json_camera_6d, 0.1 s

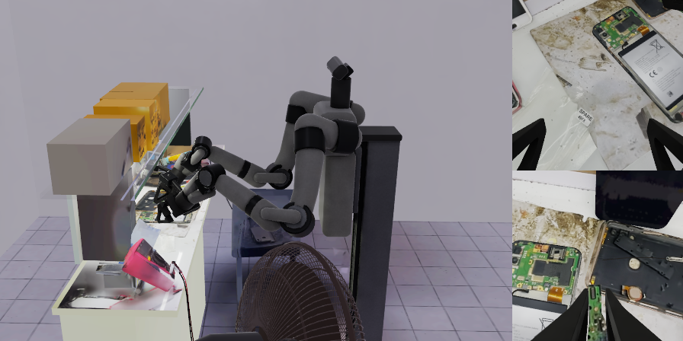R -343 101 1951, -64 74 18, -14 -34 93, 14. L -271 141 1769, -56 50 66, 62 -27 74, 83. Base. Camera 810, 0 -94 -34
{"right": {"position": [-0.343, 0.101, 1.951], "rotation": [-0.753, -0.575, -0.319, -0.136, -0.338, 0.931], "gripper": 0.014}, "left": {"position": [-0.271, 0.141, 1.769], "rotation": [-0.551, -0.820, 0.157, 0.616, -0.273, 0.739], "gripper": 0.083}, "base": [0.000, 0.000, 0.000]}

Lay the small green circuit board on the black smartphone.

{"right": {"position": [-0.331, 0.108, 1.927], "rotation": [-0.731, -0.548, -0.407, -0.259, -0.329, 0.908], "gripper": 0.000}, "left": {"position": [-0.271, 0.142, 1.769], "rotation": [-0.553, -0.818, 0.158, 0.616, -0.273, 0.739], "gripper": 0.085}, "base": [0.000, 0.000, 0.000]}
